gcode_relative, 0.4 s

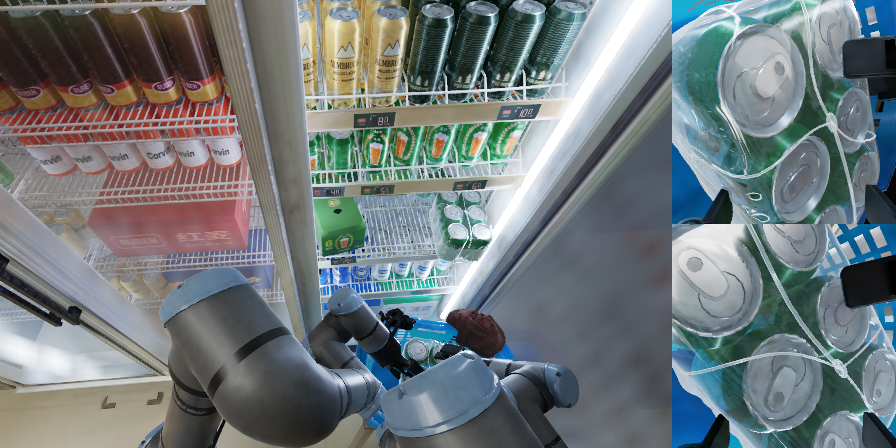R 319 -288 -80, 31 44 -84, 65 55 53, 88. L 289 -199 -79, -42 -59 -69, -44 -54 72, 88. Camera 73 2 890, 60 0 -80, -1 -100 0

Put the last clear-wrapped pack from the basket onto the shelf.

T1 G91 G1 X1.6 Y5.3 Z19.4 A1.3 B0.9 C-0.1 S87.6
T2 G91 G1 X1.4 Y5.2 Z19.2 A0.5 B1.1 C1.9 S87.6
